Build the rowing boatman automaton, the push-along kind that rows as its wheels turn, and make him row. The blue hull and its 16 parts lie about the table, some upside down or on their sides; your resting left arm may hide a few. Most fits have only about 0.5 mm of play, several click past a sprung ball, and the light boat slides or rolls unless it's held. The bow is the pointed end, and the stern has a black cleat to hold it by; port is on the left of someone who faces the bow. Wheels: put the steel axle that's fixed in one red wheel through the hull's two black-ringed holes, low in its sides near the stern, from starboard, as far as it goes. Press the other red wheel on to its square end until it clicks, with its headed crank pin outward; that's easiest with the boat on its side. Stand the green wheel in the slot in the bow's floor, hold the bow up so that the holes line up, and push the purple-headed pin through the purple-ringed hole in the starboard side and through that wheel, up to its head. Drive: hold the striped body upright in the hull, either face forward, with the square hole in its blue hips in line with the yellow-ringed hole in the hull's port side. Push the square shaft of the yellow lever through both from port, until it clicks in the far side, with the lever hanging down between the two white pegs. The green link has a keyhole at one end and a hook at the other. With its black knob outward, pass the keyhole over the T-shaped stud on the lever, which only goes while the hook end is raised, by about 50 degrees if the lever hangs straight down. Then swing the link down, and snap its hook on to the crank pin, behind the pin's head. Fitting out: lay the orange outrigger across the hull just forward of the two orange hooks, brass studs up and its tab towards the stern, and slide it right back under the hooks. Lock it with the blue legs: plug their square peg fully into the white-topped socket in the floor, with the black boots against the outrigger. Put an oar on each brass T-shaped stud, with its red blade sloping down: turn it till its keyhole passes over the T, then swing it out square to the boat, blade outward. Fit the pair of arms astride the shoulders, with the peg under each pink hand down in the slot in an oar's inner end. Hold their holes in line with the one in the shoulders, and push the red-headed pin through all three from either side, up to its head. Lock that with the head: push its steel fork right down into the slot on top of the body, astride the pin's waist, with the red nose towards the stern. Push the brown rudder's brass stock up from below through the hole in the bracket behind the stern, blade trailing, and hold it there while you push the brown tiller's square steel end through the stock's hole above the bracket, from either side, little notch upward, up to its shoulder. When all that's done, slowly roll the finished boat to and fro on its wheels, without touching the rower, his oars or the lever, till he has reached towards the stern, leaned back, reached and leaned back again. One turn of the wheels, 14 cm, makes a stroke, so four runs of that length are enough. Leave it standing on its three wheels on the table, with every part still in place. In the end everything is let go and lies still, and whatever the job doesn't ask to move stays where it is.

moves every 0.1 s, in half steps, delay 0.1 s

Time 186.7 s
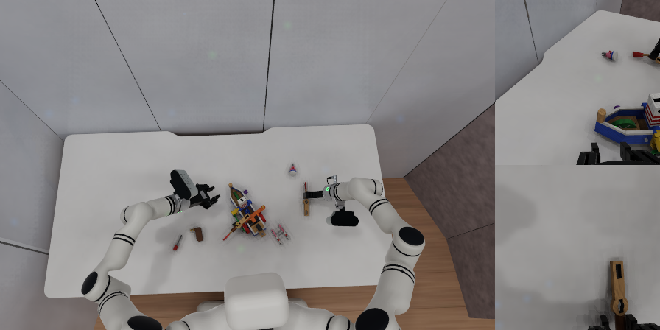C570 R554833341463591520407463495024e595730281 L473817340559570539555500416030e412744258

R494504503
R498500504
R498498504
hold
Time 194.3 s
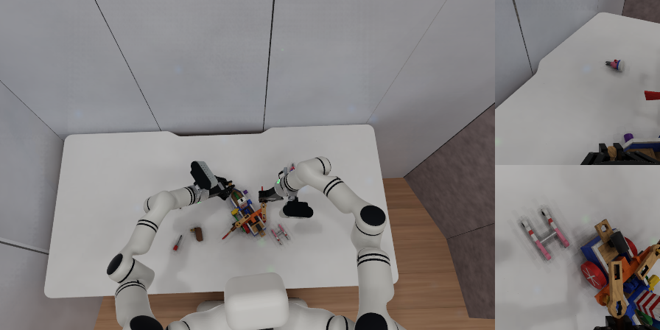C570 R513818333459591499409459496012e572723293 L487822349560570539555500416012e425745269

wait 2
R502502498500504498490
R504502497500510500490
R506504499502508500490
R508510501
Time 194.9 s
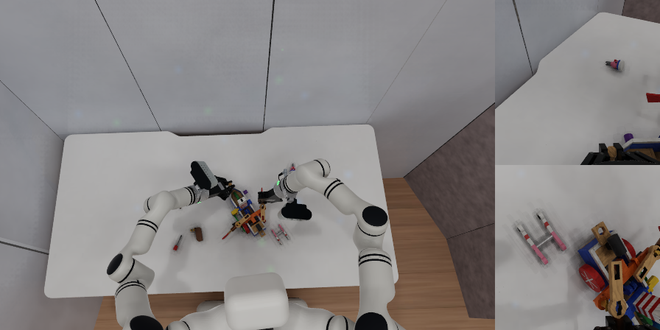C570 R513818332459591500409459499012e573723293 L487822349560570539555500416012e425745269

R502508500
R500508500
R500508498
R500508498
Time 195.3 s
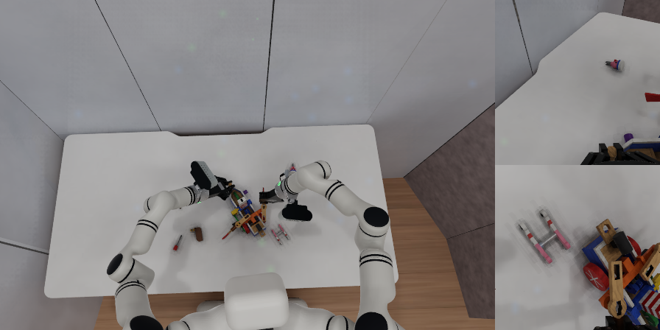C570 R513820333460592501408460500012e574724292 L487822349560570539555500416012e425745269

R500508498
R500510500
R500510500
R500508498
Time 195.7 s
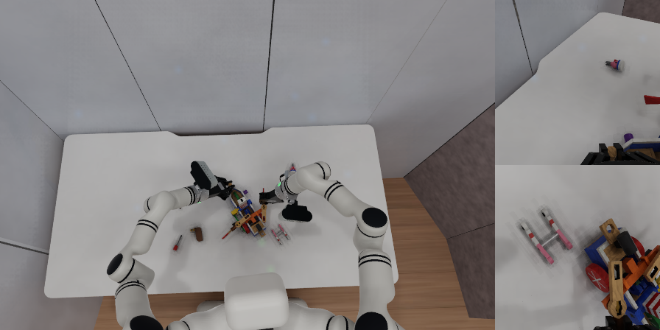C570 R514821332460592501408460500012e574725292 L487822349560570539555500416012e425745269

R500506498
R500506500
hold
hold
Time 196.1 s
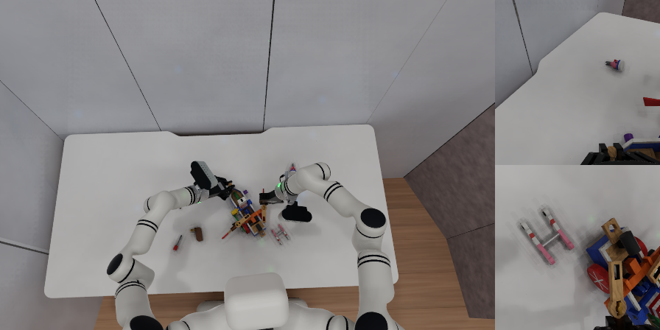C570 R514822332460592501408460500012e573725292 L487822349560570539555500416012e425745269

hold
hold
R502500500500514500490
R506498499500528500490
R508498499500532500490
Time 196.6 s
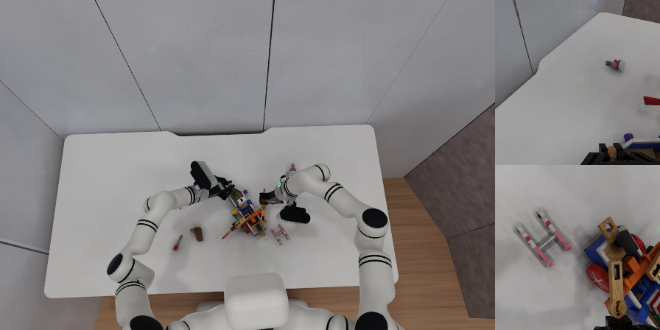C570 R514822333461592505409460511012e576725292 L487822349560570539555500416012e425745269

R508498499500532500490
R506498499502530500490
R506498499502530502490
R506498499502530502490
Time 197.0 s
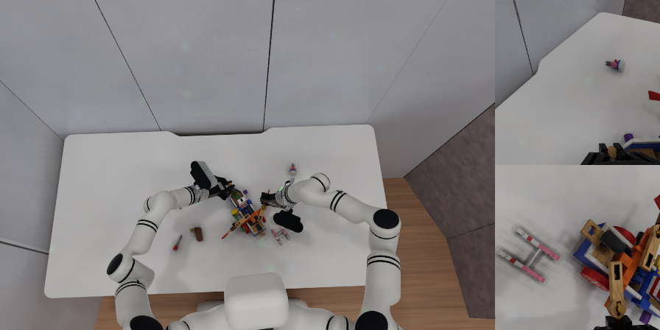C570 R515822332463592514414460531012e581723291 L487822349560570539555500416012e425745269

R506498497502530500490
R506498497502528500490
R506500497502528500490
R506500497502530498490
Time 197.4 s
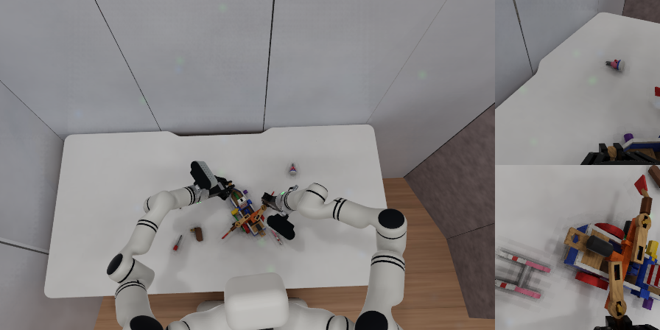C570 R516822332466591523424459550012e584722291 L487822349560570539555500416012e425745269

R507500495500530498490e505518491
R507500495500530500490e503524488
R507504491500530500490
R505502493500530498490
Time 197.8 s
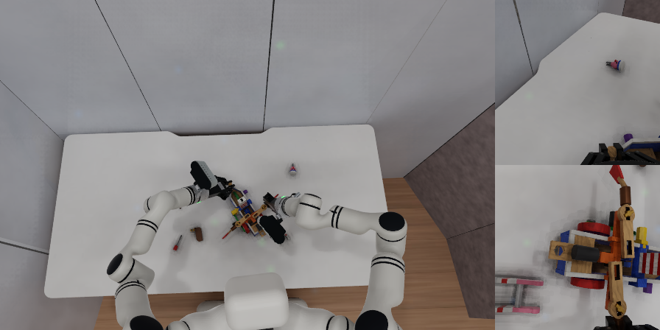C570 R518822332473591531438459567012e585725289 L487822350560570539555500416012e425745269

R505502493500530498490
R505502493500530500490
R505502491500532500490
R503502492500518498490
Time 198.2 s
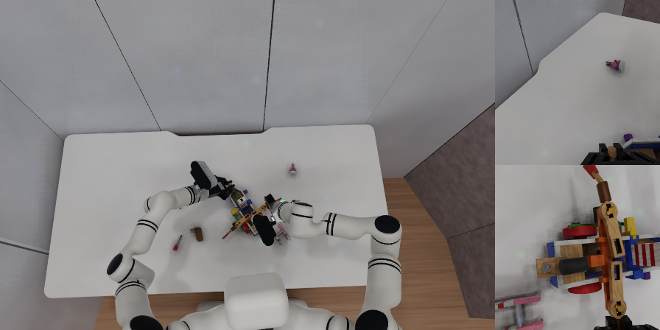C570 R519822331481591536456459580012e583728288 L487822350560570539555500416012e425745269

R500502496
hold
hold
hold
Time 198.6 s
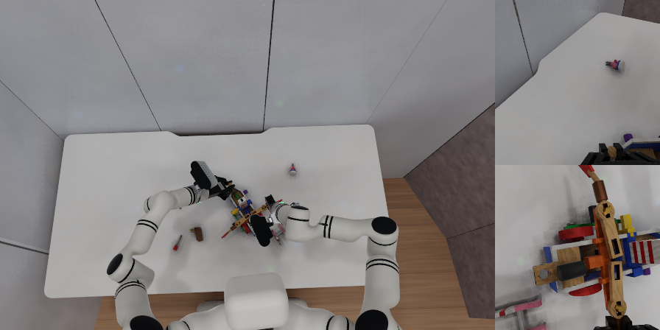C570 R519822330483591538460459582012e582730288 L487822349560570539555500416012e425745269

R500500498500500500514 L498500500500500500514
R500500498500500500512 L498500500500500500512
R500500500500500500509 L500500500500500500509
hold
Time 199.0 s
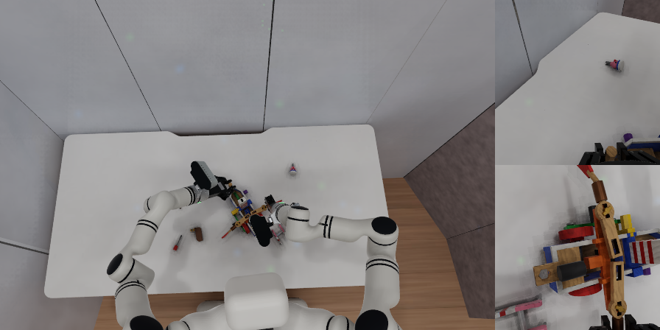C570 R519822330484591538460459582022e582730288 L487822349560570539554500416022e425745269

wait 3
R500496498 L496496498
R500492496 L493492495
R503480492 L485484492
R509472491 L479478487
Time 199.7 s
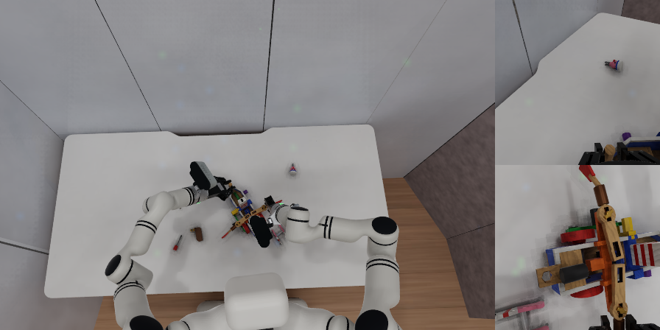C570 R519821329483591537459459582022e582729288 L486821348560570539555500416022e422745267

R509470491500494498500 L470476480500498502500
R509472489499488494500 L467478476498498504500
R509482489496466481500 L448490449489490509500
R508492487491444471500 L432502425480482514500
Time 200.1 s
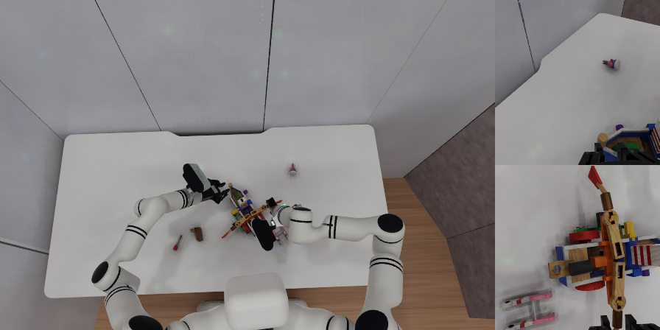C570 R520817326484593534450463578022e583725289 L481817344558572539557498418022e415744263

R505498489488430468500 L417514403475480521500
R501500490488422468500 L412516397473476523500e433460452
R503502490485420472500e450480516 L410518393475474523500e443464451
R500504484481418474500e444492509 L408518390475474525500
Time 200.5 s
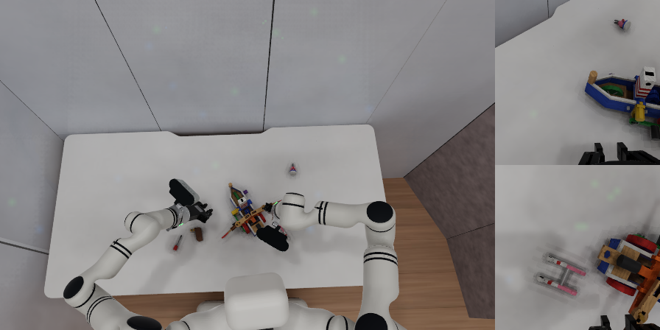C570 R522817322494598516406488532022e574717295 L462820321538587531574491434022e402738252

R503510478479420477500 L411518389477472525500
R499510478476418483500 L412518391479470526500
R500508480475422487500 L416518391479470524500
R499508478475426491500 L420516396481472524500
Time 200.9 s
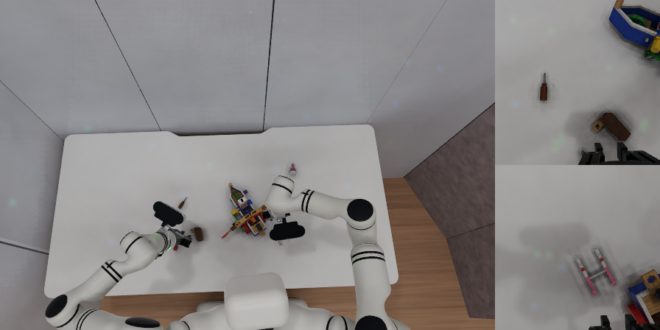C570 R524819318502600500403502477022e564717296 L446824302518596523587495451022e397735243

R496506481481448494500 L443512425486480518500
R495504487486470496500 L464508451493488511500
R495502493494486499500 L484502480498494504500
R496500498 L495502489
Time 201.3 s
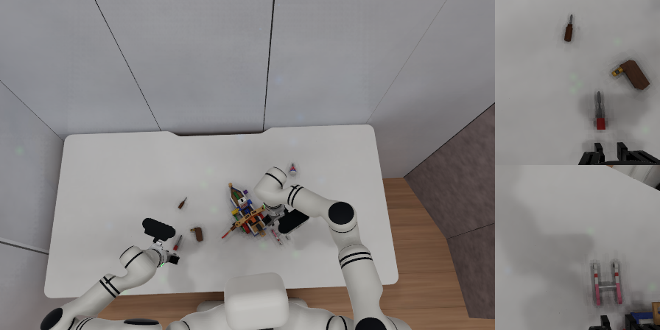C570 R524820315508599489417501445022e555718295 L435826287504599516593502464022e395735236

hold
hold
hold
R502504496500500500522
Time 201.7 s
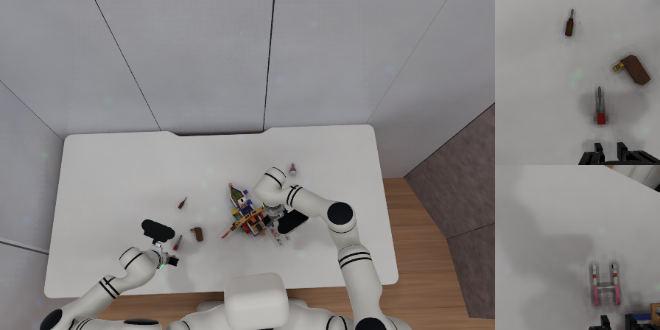C570 R524820315508599489417501445022e555718295 L435826287504599516593502464022e395735236

R505506493500500500522
R512514483500500500513
R519520478
R519526480
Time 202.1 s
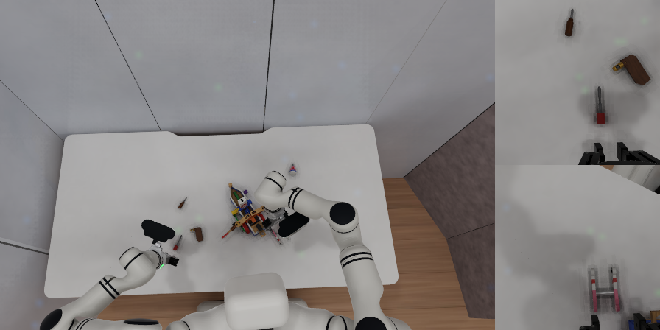C570 R525822312508599490417501444043e557719295 L435826287504599516593502464022e395735236

R514526486
R509526491
R505528493
R503530494
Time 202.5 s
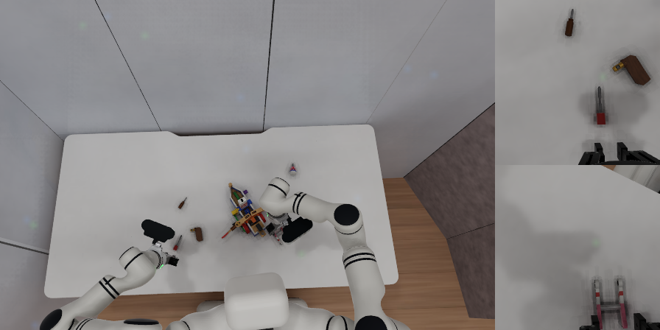C570 R527828310508599490417501445044e559722294 L435826287504599516593502464022e395735236

R501528494
R501526494
R503526494
R503520494
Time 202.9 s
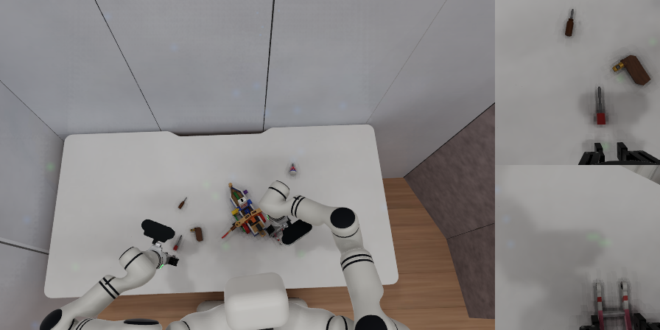C570 R527832309508599490417501445044e558725293 L435826287504599516593502464022e395735236

R500514496
R500508498
R502504498
hold
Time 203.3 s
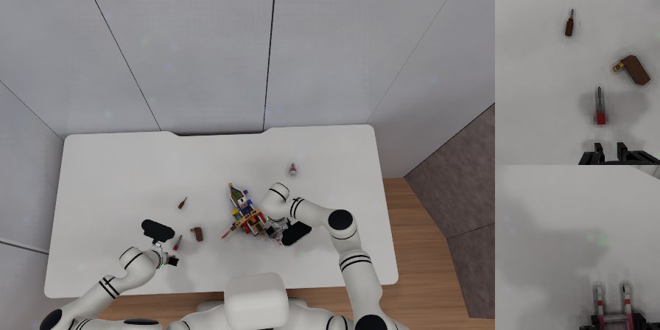C570 R527835309508599490417501445044e557727292 L435826287504599516593502464022e395735236

hold
hold
R500500500500500500476
R500500500500500500476
R500500500500500500484
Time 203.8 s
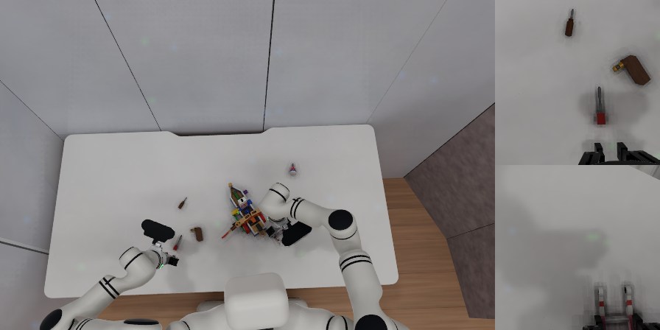C570 R528835309508599489417501445036e557727292 L435826287504599516593502464022e395735236

R500500500500500500484
R500500500500500500484
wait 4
R500496500 L500500500500500500507
R500492500 L500500500500500500507
R502480502 L500500500500500500505
R502468502
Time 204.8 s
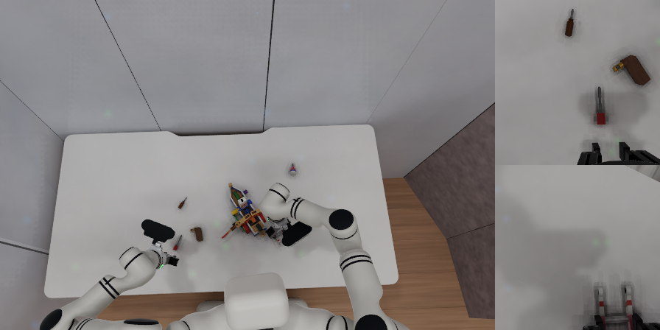C570 R528834308508599489417501444036e558726292 L435826287504599516593502464028e395735236

R499452506
R499440506
R499430510
R499426510
